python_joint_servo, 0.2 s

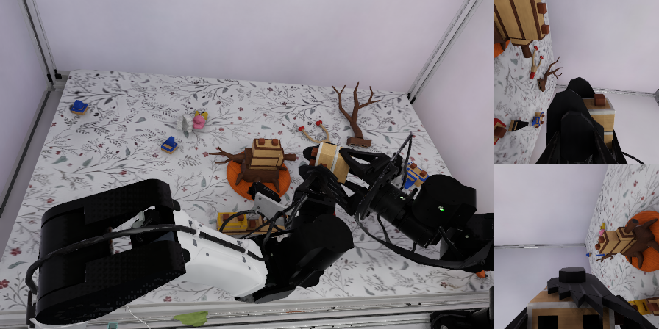R joints 63 78 33 34 27 93, 262 -90 218, 83 54 -16, -11 -12 -99, 74. L joints -78 109 58 41 -57 -103, 231 -33 207, 93 -36 -7, 10 6 99, 29. Camera -122 206 699, 62 -18 -77, -10 -98 15
right.servo_j([1.102, 1.356, 0.574, 0.589, 0.469, 1.623])
right.gripper.move(0.074)
left.servo_j([-1.368, 1.904, 1.015, 0.713, -0.999, -1.804])
left.gripper.move(0.029)

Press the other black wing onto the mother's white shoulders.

right.servo_j([1.102, 1.358, 0.579, 0.586, 0.457, 1.615])
right.gripper.move(0.061)
left.servo_j([-1.354, 1.862, 0.944, 0.747, -0.977, -1.799])
left.gripper.move(0.017)
